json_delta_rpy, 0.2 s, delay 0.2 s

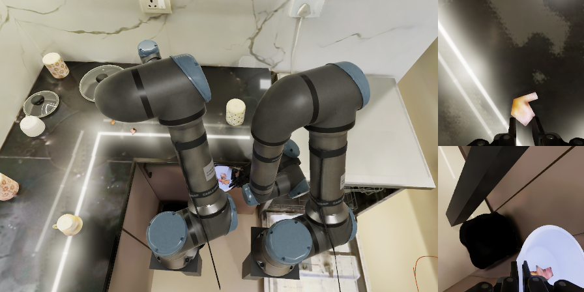R 258 -18 -58, -18 61 -77, 43 76 49, 7. L 616 319 12, 0 0 -100, -87 50 0, 21. Camera -145 17 977, 49 3 -87, 6 -100 1

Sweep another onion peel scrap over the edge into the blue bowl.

{"right": {"grip": 0.00}, "left": {"position": {"x": -40.1, "y": -40.9, "z": -0.3}, "rotation": {"roll": 0.0, "pitch": 0.0, "yaw": -2.7}}}
